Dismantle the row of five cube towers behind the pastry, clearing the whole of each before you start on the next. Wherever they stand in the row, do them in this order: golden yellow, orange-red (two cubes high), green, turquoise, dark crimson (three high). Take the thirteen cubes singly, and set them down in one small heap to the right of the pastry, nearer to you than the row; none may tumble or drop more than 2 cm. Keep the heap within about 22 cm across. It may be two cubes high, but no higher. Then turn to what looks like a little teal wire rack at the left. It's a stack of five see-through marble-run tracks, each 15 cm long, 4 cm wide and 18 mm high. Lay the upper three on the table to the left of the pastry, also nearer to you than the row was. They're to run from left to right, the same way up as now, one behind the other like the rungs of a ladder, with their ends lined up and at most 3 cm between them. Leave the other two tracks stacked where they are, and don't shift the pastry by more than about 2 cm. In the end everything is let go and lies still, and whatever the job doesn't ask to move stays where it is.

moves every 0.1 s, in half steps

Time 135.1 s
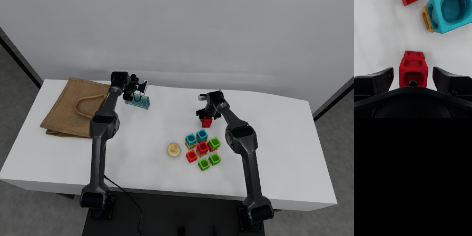C560 R543759402498600507401499489069 L441746437511592537528462588077

R497502501500500500460
R498500499498500499460
R498500499498500499473
R498500499497500501485
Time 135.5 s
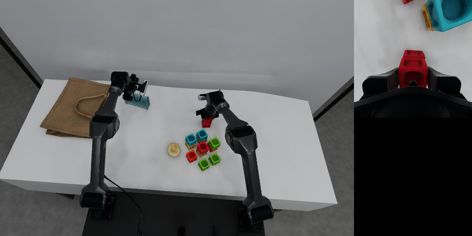C560 R543759402498600508401499489043 L441746437511592537528462588077

R499500497497500501485
R499500497498500499485
hold
hold
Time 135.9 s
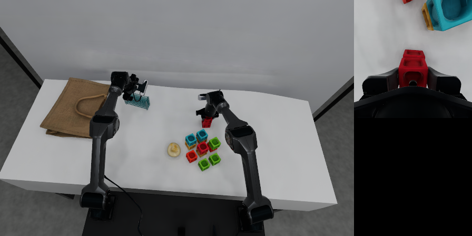C560 R543759402498600508401499489043 L441746437511592537528462588077

R499476494
R499452494
R500432474500498500490
R504416457503494502490
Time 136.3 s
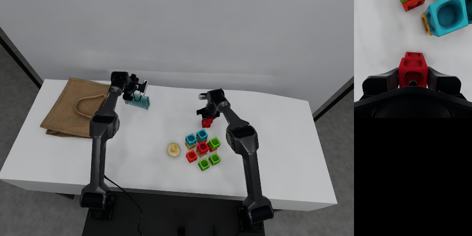C560 R543754399499600505401499489043 L441746437511592537528462588077

R505424441503490502490
R505440434504488501490
R503452433504486501490
R502458432504486501490
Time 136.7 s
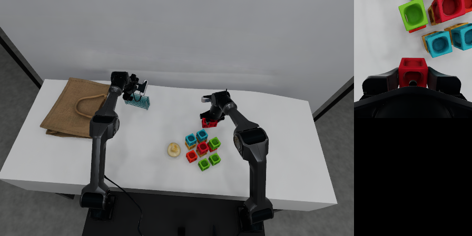C560 R546744387499600504401499484043 L441746437511592537528462588077

R503462430504484501490
R501464429504482501490
R502466427504482501490
R502468427503482502490
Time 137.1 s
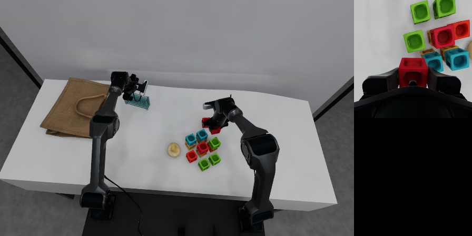C560 R547738375499600504403500475043 L441746437511592537528462588077

R500474426503482502490
R502478425503482502490
R503490423506482502490
R504500421506482502490
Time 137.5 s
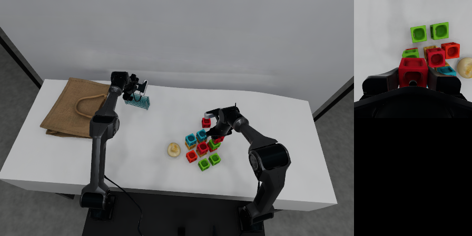C560 R549735361498600504406499466043 L441746437511592537528462588077

R502520427504482501490
R502534435503484502490
R500552450503486502490
R499562461505486503490
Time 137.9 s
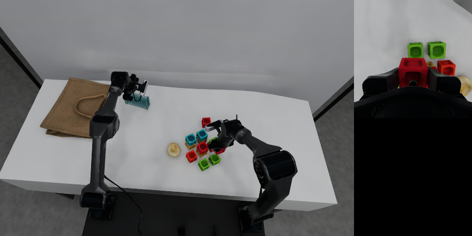C560 R550742350497600503409499459043 L441746437511592537528462588077

R498566477506488502490
R496562488504490501490
R495556492504492501490
R496536495
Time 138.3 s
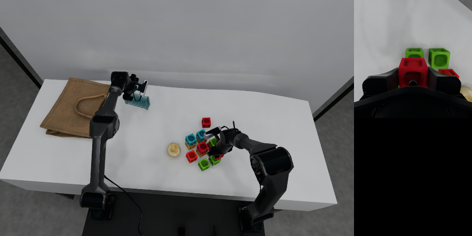C560 R550751348497600505411499455043 L441746437511592537528462588077

R497530498
R497528498
R497530498
R498528496
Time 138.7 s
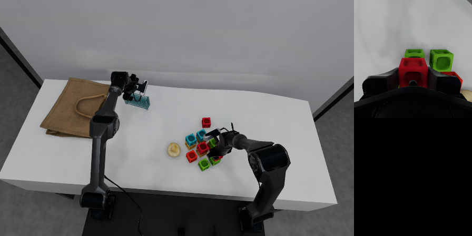C560 R550755348496600506411499454043 L441746437511592537528462588077

R498524496
R498522496
R498522496
R498520496
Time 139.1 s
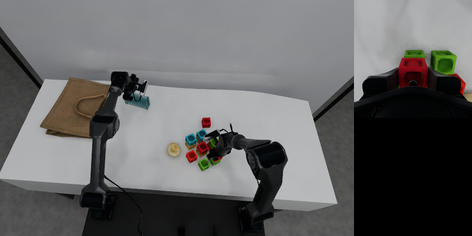C560 R550758348496600506411499454043 L441746437511592537528462588077

R499514494
R497508493
R497506493
R499506494
R499506494
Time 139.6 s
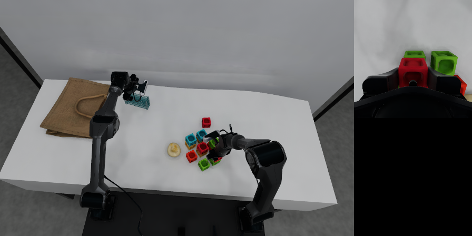C560 R550759348496600506411499454043 L441746437511592537528462588077

R498504496
R498504496500500500514
R499504497500500500509
R498504499500500500505
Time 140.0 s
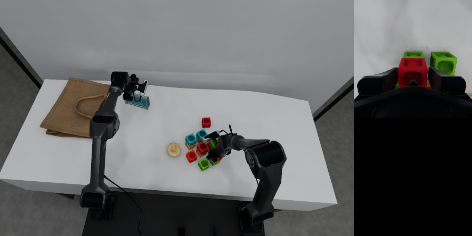C560 R550759347496600506411500454053 L441746437511592537528462588077

R500502500
hold
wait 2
R500474500
R500448500
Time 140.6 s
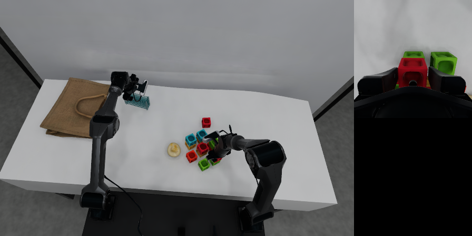C560 R550758347496600506411499454052 L441746437511592537528462588077

R499428521500504500505
R496420543500510500505
R493434565502514501510
R496448576502518501508
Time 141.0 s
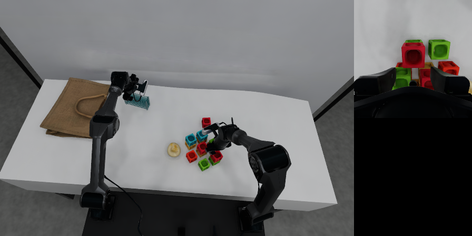C560 R547748354495600506410498457062 L441746437511592537528462588077

R498466583502522501509
R497478584500524500506
R499486585500526500500
R499490585501526498500
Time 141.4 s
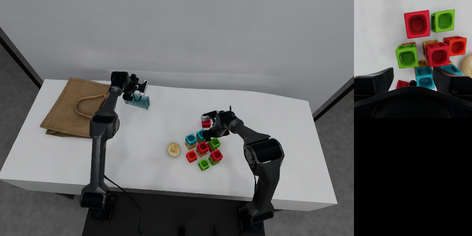C560 R545745369495599509405498468069 L441746437511592537528462588077

R502494585503526499500
R502496585503526499500
R502500585503526499500
R502504585501526498500
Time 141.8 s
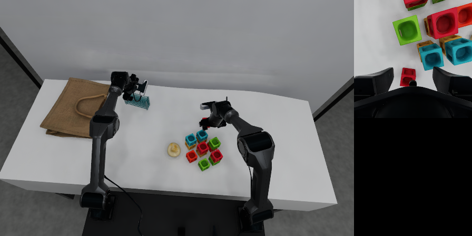C560 R543746383495599511402497480069 L441746437511592537528462588077

R503510583501526498500
R504516582501524498500
R507510555501516498500
R509516544501514498500
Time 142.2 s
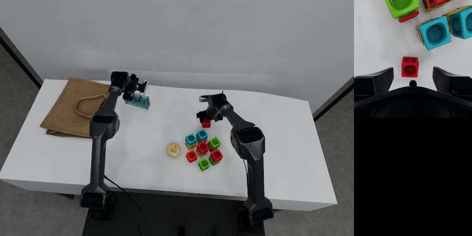C560 R541750394496599511401497490069 L441746437511592537528462588077

R509520542501512498500
R509522542501512498500
R510512528501508498500
R511512519501506498500
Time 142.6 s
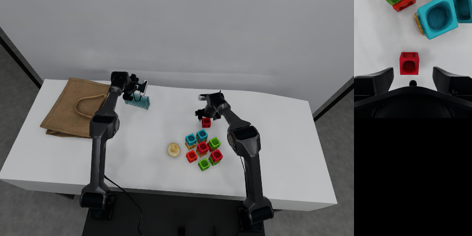C560 R541755399496599511400497494069 L441746437511592537528462588077

R512512515
R512512515
R512510515
R512508518
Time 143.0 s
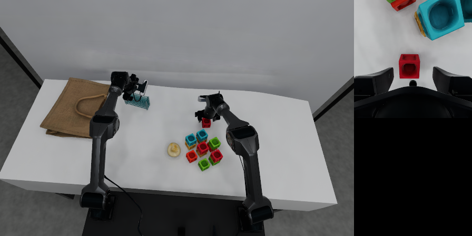C560 R541759399497599510400497494069 L441746437511592537528462588077

R512506518
R510506518
R510504518
R511498517
